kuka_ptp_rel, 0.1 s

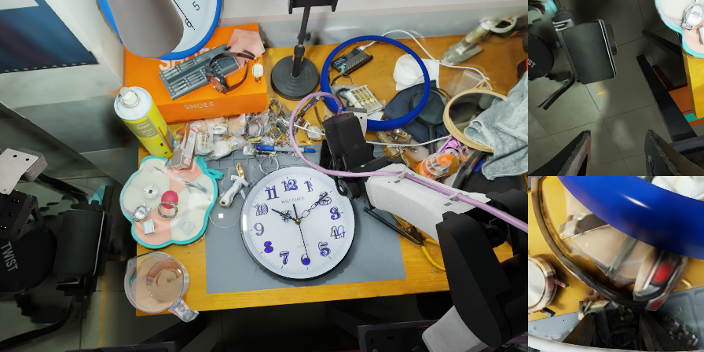R joints 19 111 54 -1 17 25, 413 -194 14, 56 -12 -82, -18 -98 1, 27. L joints 18 93 85 -82 0 39, 269 376 188, -1 0 -100, -34 -94 0, 35. Camera 146 -1 760, 27 -2 -96, -8 -100 0

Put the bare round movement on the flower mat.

R: PTP_REL {A1 0.52, A2 -1.41, A3 -0.68, A4 -0.92, A5 0.22, A6 0.39}
R: GRIP(22.3)
